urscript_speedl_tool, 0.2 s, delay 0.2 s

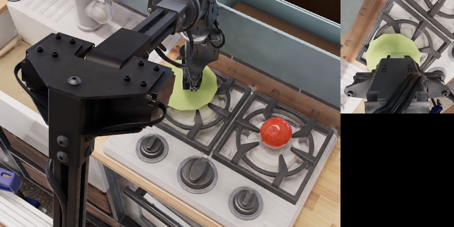R 31 545 414, 0 100 -3, 3 -3 -100, 23. Camera 600, 0 84 54, 100 0 0

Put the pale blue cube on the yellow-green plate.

speedl(in_tool([-0.002, -0.004, 0.026, 0.00, 0.00, 0.00]), a=5)
rq_move(255)
